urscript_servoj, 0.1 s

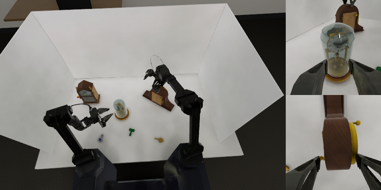R joints 15 26 -11 -1 76 -37, 453 -167 181, -2 -1 -100, 80 -60 -1, 66. L joints 18 20 60 77 -74 -9, 313 193 132, 54 -80 -26, -83 -55 -2, 39. Camera -163 -31 1092, 53 -1 -85, -6 -100 -2
servoj([0.2694, 0.4571, -0.1946, -0.0175, 1.3244, -0.6443]) # right
rq_move(1) # right
servoj([0.3180, 0.3537, 1.0418, 1.3424, -1.2859, -0.1517]) # left
rq_move(106) # left

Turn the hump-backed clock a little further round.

rq_move(11) # right
